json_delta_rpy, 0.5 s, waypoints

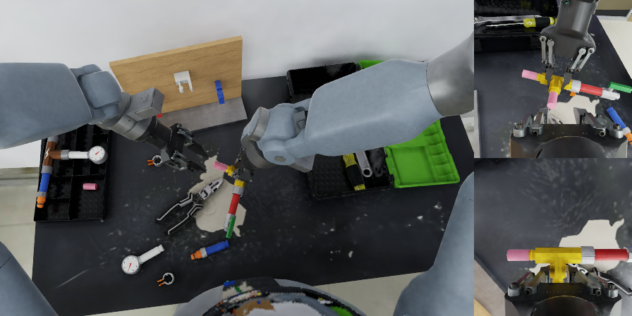R 378 -13 99, 11 29 -95, -93 38 1, 24. L 391 59 150, -23 -57 -79, -97 20 15, 39. Camera 111 15 940, 34 -4 -94, -12 -99 0

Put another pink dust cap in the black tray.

{"right": {"position": {"x": -0.1, "y": 0.0, "z": 0.0}, "grip": 0.00}, "left": {"position": {"x": 11.9, "y": -12.5, "z": -12.2}, "rotation": {"roll": 0.7, "pitch": -8.6, "yaw": -11.3}}}
